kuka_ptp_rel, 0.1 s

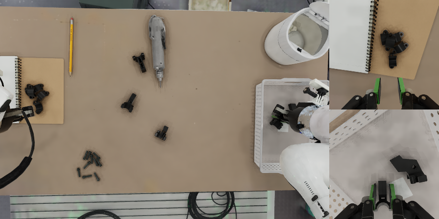R joints -1 2 -1 -137 0 140 30, 495 -429 22, 0 0 -100, -51 -86 0, 27. L joints -8 -2 3 -130 0 129 -16, 512 357 89, 0 -1 -100, 20 -98 1, 31. Camera 557 -4 803, -5 -6 -100, 0 -100 6

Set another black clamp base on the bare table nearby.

R: PTP_REL {A1 0.02, A2 0.08, A3 0.00, A4 0.07, A5 -0.09, A6 -0.06, A7 0.09}
R: GRIP(0.0)
L: GRIP(31.4)
